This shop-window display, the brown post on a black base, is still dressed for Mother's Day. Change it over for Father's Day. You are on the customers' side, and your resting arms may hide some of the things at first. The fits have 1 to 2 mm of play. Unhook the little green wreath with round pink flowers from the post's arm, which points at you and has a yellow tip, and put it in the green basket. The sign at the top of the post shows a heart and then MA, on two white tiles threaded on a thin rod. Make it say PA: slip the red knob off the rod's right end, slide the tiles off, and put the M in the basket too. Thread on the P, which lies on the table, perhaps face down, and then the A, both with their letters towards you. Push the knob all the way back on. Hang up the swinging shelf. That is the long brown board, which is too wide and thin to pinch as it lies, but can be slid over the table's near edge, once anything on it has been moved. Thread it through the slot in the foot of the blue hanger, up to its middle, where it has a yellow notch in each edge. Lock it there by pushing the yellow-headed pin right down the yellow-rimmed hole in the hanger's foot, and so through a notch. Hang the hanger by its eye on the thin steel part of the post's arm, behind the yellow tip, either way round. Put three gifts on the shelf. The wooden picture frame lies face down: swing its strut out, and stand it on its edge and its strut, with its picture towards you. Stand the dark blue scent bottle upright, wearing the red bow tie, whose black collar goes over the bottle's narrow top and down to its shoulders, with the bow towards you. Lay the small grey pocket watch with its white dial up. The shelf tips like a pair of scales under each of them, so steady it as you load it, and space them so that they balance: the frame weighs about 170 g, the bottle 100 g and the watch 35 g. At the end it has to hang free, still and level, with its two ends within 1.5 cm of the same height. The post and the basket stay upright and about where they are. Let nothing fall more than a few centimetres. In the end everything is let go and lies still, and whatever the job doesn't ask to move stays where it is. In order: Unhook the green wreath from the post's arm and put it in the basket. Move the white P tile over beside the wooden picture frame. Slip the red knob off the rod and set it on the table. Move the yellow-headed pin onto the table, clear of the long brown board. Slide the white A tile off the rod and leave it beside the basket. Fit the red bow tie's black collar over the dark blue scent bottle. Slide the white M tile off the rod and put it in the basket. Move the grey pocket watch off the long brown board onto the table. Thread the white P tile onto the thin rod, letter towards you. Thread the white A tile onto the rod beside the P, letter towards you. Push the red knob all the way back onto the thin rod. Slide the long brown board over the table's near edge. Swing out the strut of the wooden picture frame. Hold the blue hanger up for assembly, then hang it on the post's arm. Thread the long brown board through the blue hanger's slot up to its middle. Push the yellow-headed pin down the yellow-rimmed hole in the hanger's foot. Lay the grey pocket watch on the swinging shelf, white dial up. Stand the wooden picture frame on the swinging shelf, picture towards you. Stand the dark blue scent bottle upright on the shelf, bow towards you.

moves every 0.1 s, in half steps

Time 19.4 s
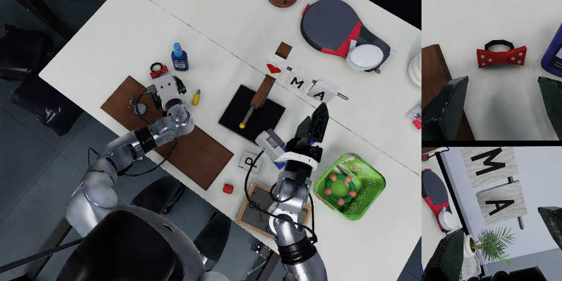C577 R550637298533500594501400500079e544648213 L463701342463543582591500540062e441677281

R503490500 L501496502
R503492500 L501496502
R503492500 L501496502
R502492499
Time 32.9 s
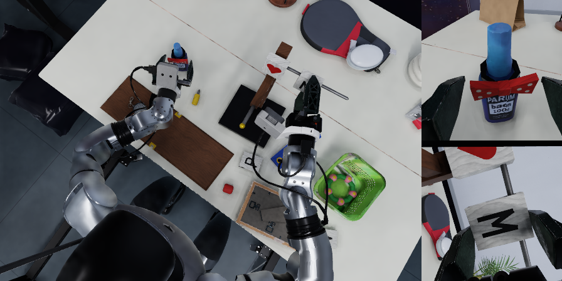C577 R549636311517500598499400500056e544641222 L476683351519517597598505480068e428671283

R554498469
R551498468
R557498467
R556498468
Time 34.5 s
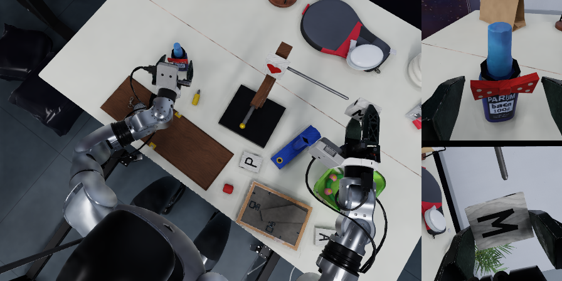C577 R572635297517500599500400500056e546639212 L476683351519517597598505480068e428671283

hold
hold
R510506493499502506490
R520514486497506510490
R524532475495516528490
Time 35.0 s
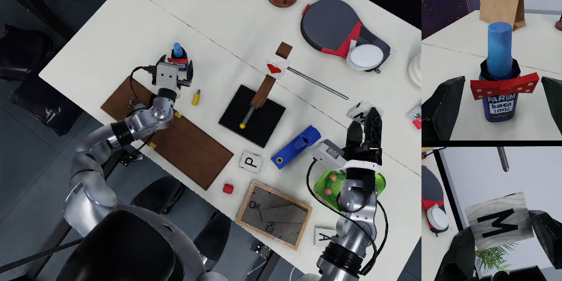C577 R575637296519501598504400500056e545639211 L476683351519517597598505480068e428671283

R520544469494524543490
R516556464494530561490
R513560464493534569490
R514566461492536575490
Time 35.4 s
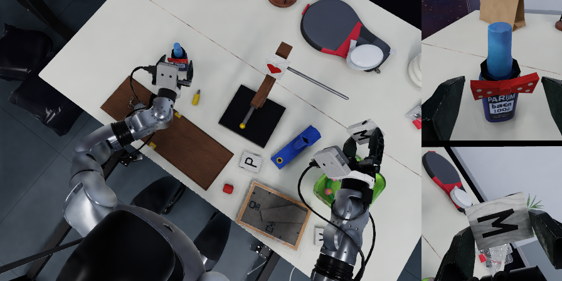C577 R579648288536516592539408500056e545641205 L476683351519517597598505480068e428671283

R514568458492538575490
R516570457492538575490
R516574457492538575490
R516574457492538575490
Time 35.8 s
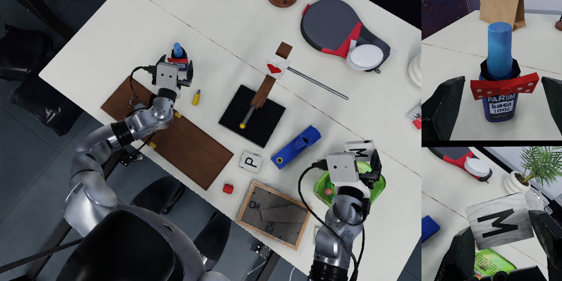C577 R582660281545538581575434490056e545641203 L476683351519517597598505480068e428671283

R515574455492536575490
R515576455491536577490
R517576451490538576490
R515572455491536573490
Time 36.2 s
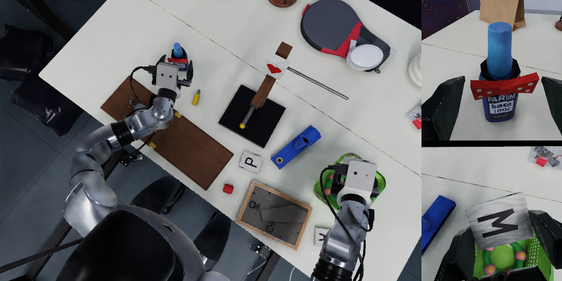C577 R584673273539562569592472473056e545643204 L476683351519517597598505480068e428671283

R514568458492534567490
R511572467494526553490
R509580474495520538490
R507580485497510520490
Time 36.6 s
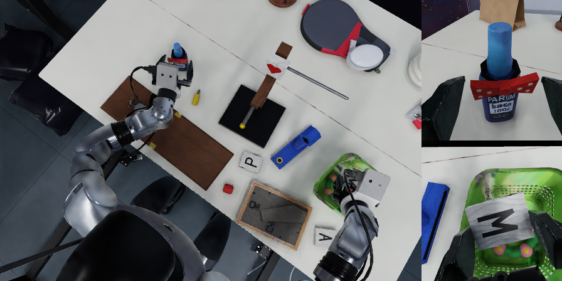C577 R586686268529574561591500458056e545646208 L476683351519517597598505480068e428671283

R503582490497504507490
R502566496
R505548497
R503524498
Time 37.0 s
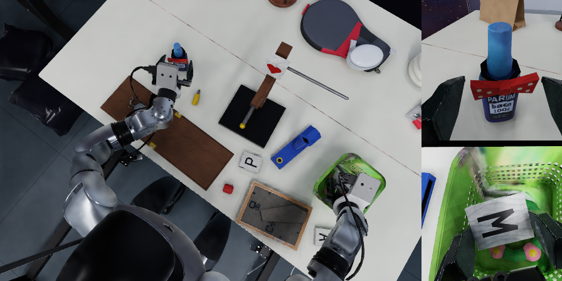C577 R586696267528574561590502456056e544651209 L476683351519517597598505480068e428671283

R499514498
R499508498496498498515
R499506498496498498515
R498506497496498498510
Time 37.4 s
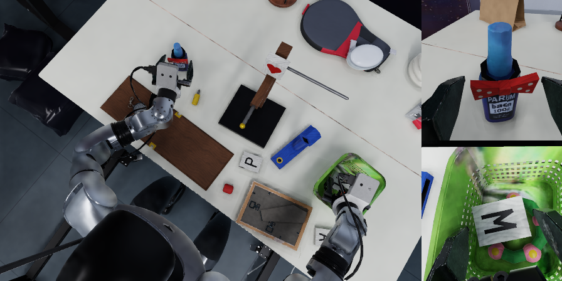C577 R587697267528574561590502456069e544652210 L476683351519517597598505480068e428671283

R497504500
R497504500
R499504498
hold
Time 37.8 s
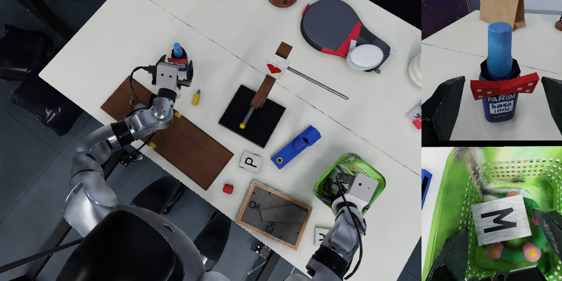C577 R586698267528575560590501457069e544651209 L476683351519517597598505480068e428671283

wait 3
R494478492 L495496476
R490456483 L492492451
R486426480 L490490438499506506500
R485408486 L490490438495510511500
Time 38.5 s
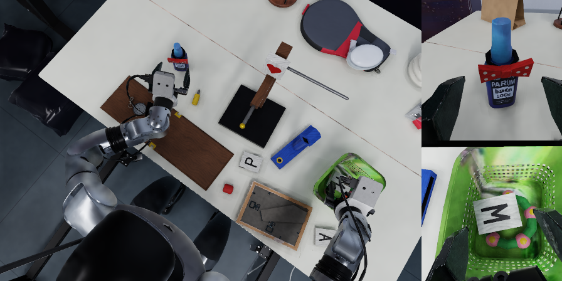C577 R586689263529575559590499457069e544647205 L473682344520517597597508479068e423670281

R479418495498492501500 L488498452489522525500
R471436504497484500500 L489508464484530536500
R452474512490466497500 L486516470478538548500
R443498516484454494500 L484522470472542554500
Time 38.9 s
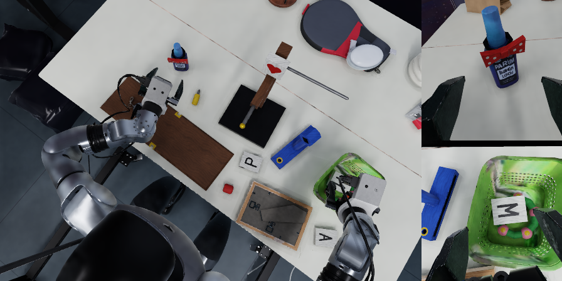C577 R579680264522577560595497469069e545642203 L471682338531530590587528460068e414660282

R426516523479438491500 L480526468471544560500
R419522528475430489500 L478530469471544560500
R410530529472424488500 L475528469471544560500
R410534529472422488500 L472526471471544563500
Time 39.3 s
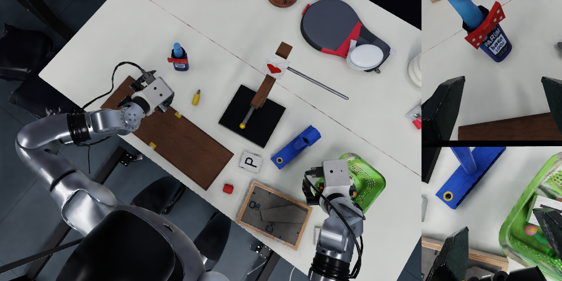C577 R564684269502585553599490513069e545641207 L467685333539555574557548434068e410646283

R411534527471422486500 L470532468469544564500
R411532527471422486500 L464532470470544565500
R413532525471422486500 L457532474474542567500
R414534524471422486500 L454528476476542569500
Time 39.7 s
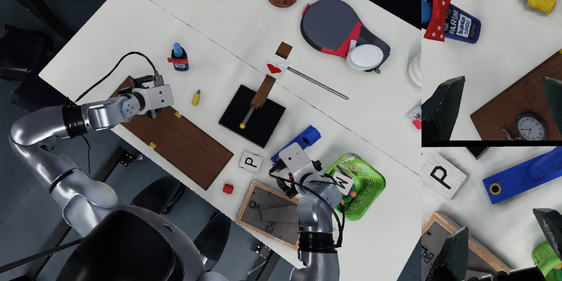C577 R547690275486593535580490559069e545643216 L464688327533579552515550415068e412639285

R419532524471422486500 L452528478476540569500
R421530524472424485500 L452528478477540568500
R432528522474432487500 L449530477478540569496
R442524519477442489500 L450526479478542569500
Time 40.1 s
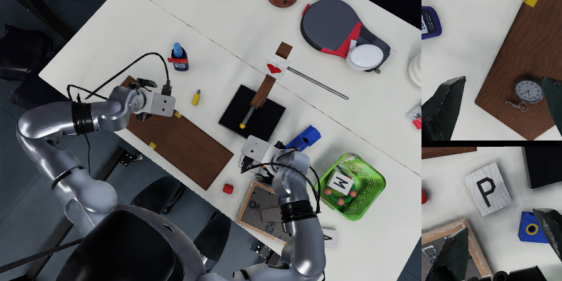C577 R532695279481598511545498590069e542644228 L459692322512593534473536411066e416638288

R473512510487468492500 L453524479477544568500
R495502503495488496500 L453522479477544568500
R504496502 L457520481481538560500
R502494503 L462514485483532552500
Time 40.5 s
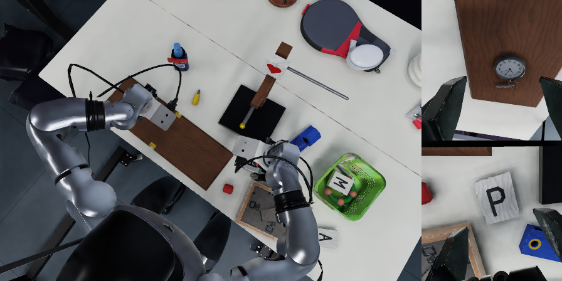C577 R530697280482598505535501594069e540645232 L453695318484596522440508420065e420638291

R502494503 L475510493490518531500
R502494503 L487504499496506515500
R502496503 L494502502
R502496503 L498500504
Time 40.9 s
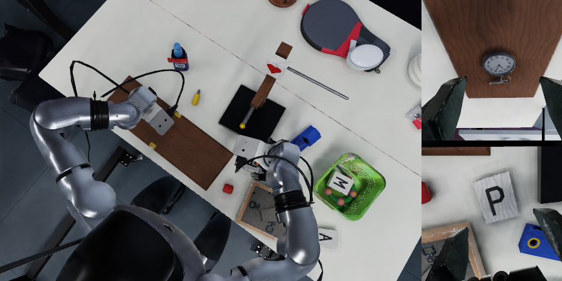C577 R530696280483598505536501593069e540644232 L450696317476595521435500424065e422638292

L499500506
L499500506
hold
hold
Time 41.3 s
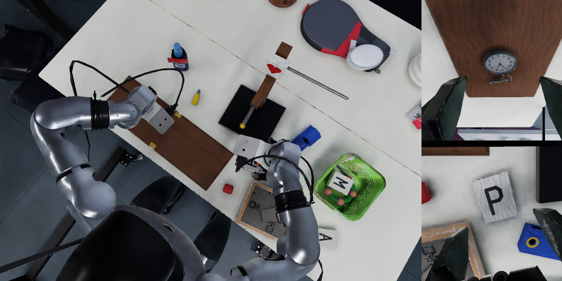C577 R530696280483598506536501593069e540644233 L450696317476595521436500423065e422638292

hold
hold
hold
R494530502 L493518507
R491558504 L486536515
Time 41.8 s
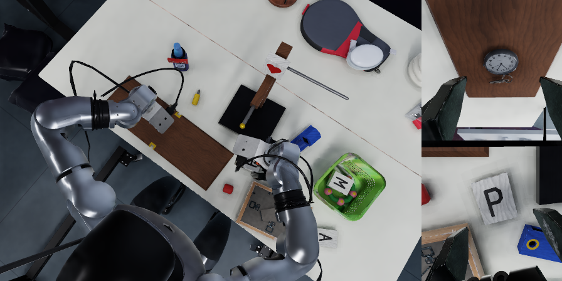C577 R529698280482598506535501594069e540645233 L450698318475595521436500423065e422639292

R492564503 L483546514
R497554500 L485546510
R499532498 L490538507
R498518497 L491532504
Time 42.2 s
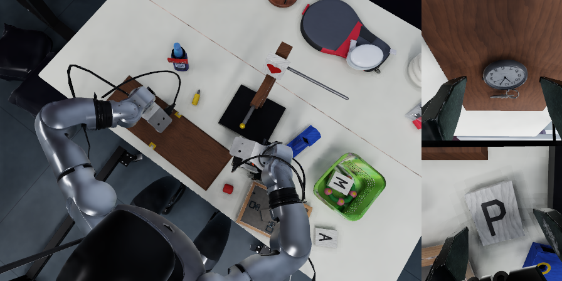C577 R529706281483598506536500593069e538650234 L448705321475595521436501423065e422642292

R499508496500498500460 L494518502
R498508497500498500460 L496510498
R497508495498498501460 L496506498
R498508494498500501460 L498506497
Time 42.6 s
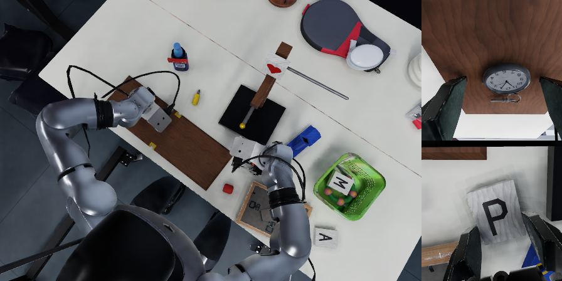C577 R529706281483598507535500594044e538650234 L447706321475595521436501423065e422642292

R498508494498500501460 L498506497
R498506494498500501460 L498506497
R499506496 L498506497499500498460
R499506496 L498506497499500498460
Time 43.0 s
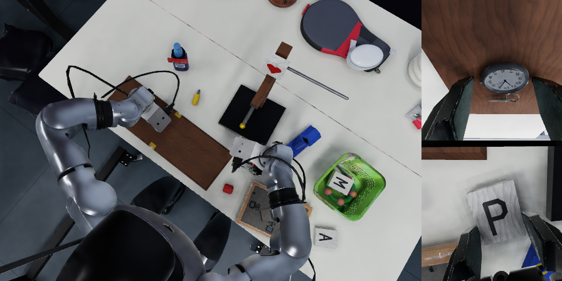C577 R529706281483598507535500594044e538650234 L447706321475595521436500423046e422642292

R499506496 L500506497499500498460
R499506496 L503504498499502498461
R498506497 L503504498499502498461
R498506497 L503504498499502498461
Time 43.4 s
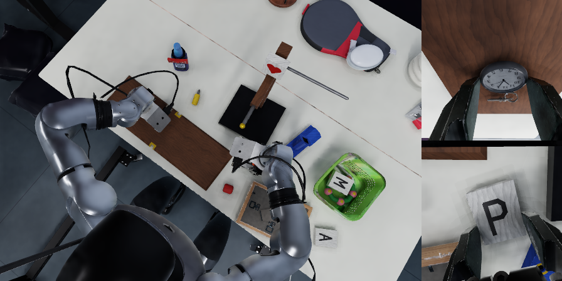C577 R529706281483598507535500594044e538649234 L446706321475595521437500423040e422642292

R499506496 L503504498
R497506495 L503504498
R497506495 L503504498
R499506496 L503504498
R499506496 L503504498
R499506496 L503504498
R499506496 L503504498
R499506496 L503504498
R499506496 L503504498
R499506496 L503504498
R499506496 L503504498
R499506496 L503504498
R499506496 L503504498
R500474497500502500490 L500478500
R500442500503502500490 L497450502500500500490
R510416503519514509490 L479446508
R514404512535522514490 L468458513501498502490
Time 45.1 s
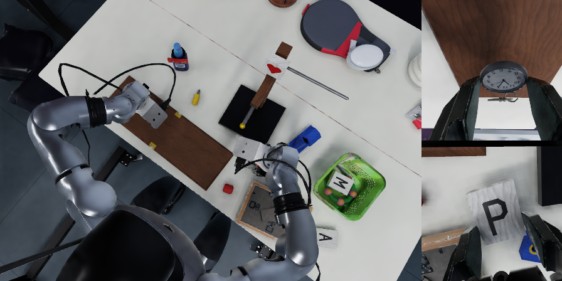C577 R531698280482598512540496591044e541647229 L444700322475594522437501423040e420638291

R526400509551536520490 L434482528501496504490
R522396514563540524490 L413494540502496506490
R529392514567546526490 L388502550502494506490
R534384520572548525490 L376504554502492506490
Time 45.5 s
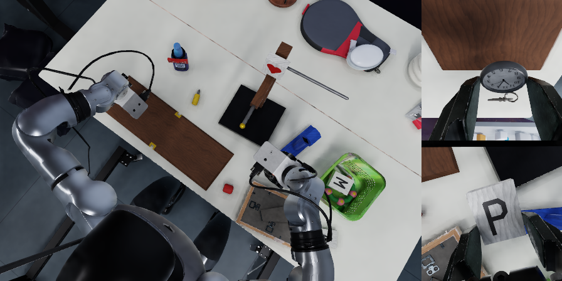C577 R538684280479585548565476572044e545644214 L428699329471593522438499421040e415636287

R539386524572546525490 L387508548502494506490
R547384528573548524490 L400508542503494505490
R558384533575548523490 L433520526502494503490
R564386535574550521490 L459532515
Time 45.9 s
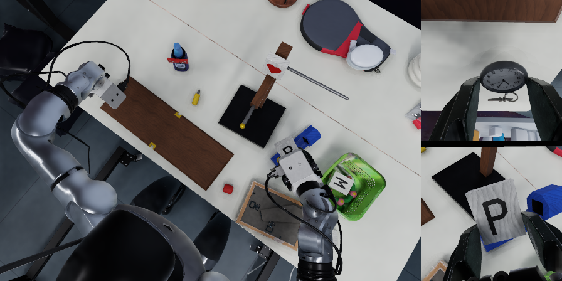C577 R547670283489557581587466536044e544646203 L414702336469592523440499420040e415637287

R572388535574552521490 L479532505
R580390534574554521490 L485526503
R580398529572552522490 L488512501501496502516
R583398527569554522490 L488502501500496503516
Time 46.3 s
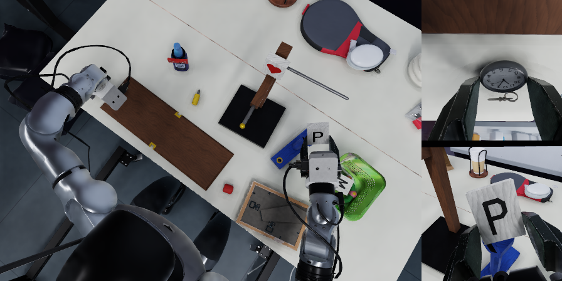C577 R559655290513520597596472492044e543652203 L414707337469592523440500420047e416640288

R584402521567554521490 L489498498500496503513
R583408520565554522490 L489498498
R568418516556546517490 L492496499
R554428511547538511490 L490496497
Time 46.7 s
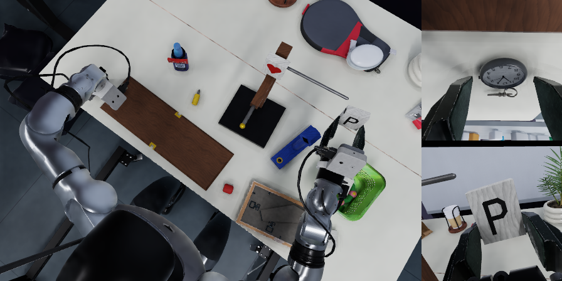C577 R571643295541491591591495458044e541659212 L413707337468592523441499420054e416640288

R518450512530524504490 L493498497
R487466519518512502490 L494498499
R480476514508504497490
R484478509505500497490
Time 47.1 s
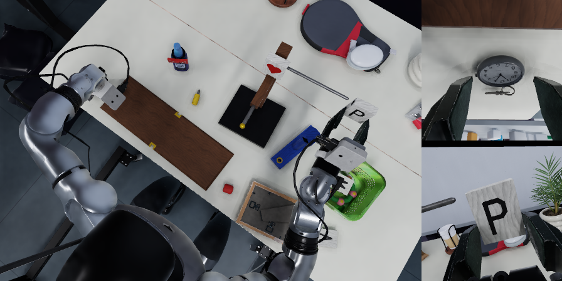C577 R572640297549484585587501450044e539661217 L412707337468592522441499419054e416640288

R493480500
R493480500505500497490
R493480500505498497490
R494482502
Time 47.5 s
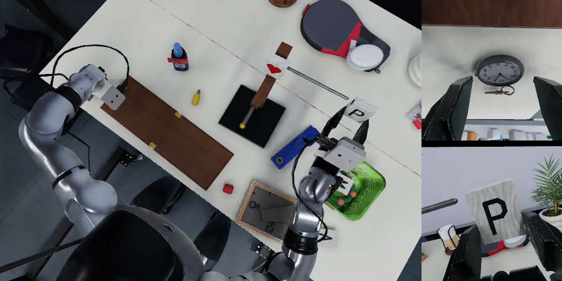C577 R571639297550484585586501450044e539661217 L412707337467592522441499419054e416640288

R496484501
R497488500
R499492498
R500494500
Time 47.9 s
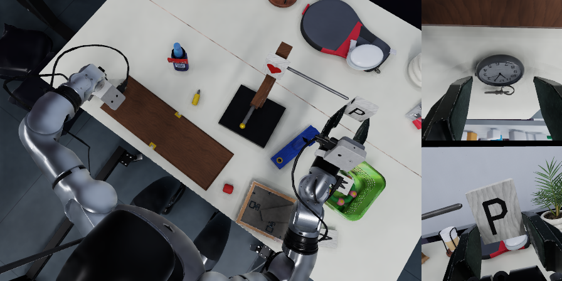C577 R571637297549482585587501450044e540661217 L412707337467592522441499419054e416640288

hold
hold
hold
hold
